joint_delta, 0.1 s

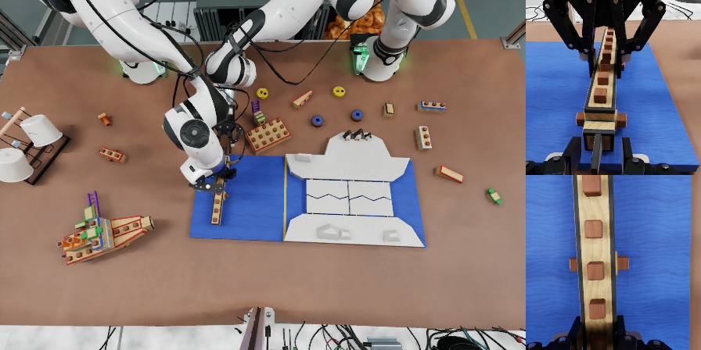R joints 30 34 6 -102 -3 136 42, 531 -140 60, -1 0 -100, -7 -100 0, 32. L joints -69 55 -4 -84 87 123 -133, 412 -135 45, 88 -4 -48, -5 -100 0, 41. Camera 826 30 936, -33 -2 -94, 0 100 -2

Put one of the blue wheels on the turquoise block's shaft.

R500503499495502504504468 L493418481409482484491537
